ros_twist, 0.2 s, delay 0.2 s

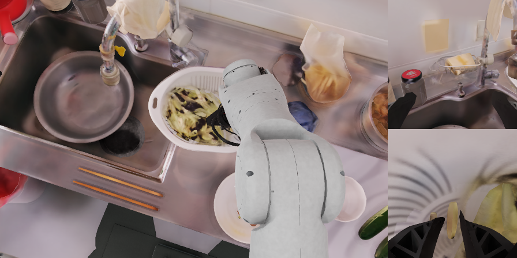R 464 -39 37, 0 0 -100, -55 84 1, 22. L 365 499 281, 83 -49 -26, -51 -86 -1, 82. Camera 173 -25 937, 27 9 -96, 31 -95 0

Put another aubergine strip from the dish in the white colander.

right_twist: {linear: {x: -0.003, y: 0.000, z: 0.032}, angular: {x: 0.00, y: 0.00, z: 0.00}}
right_gripper: {position: 0.022}
left_twist: {linear: {x: 0.000, y: 0.000, z: 0.000}, angular: {x: 0.00, y: 0.00, z: 0.00}}
left_gripper: {position: 0.082}
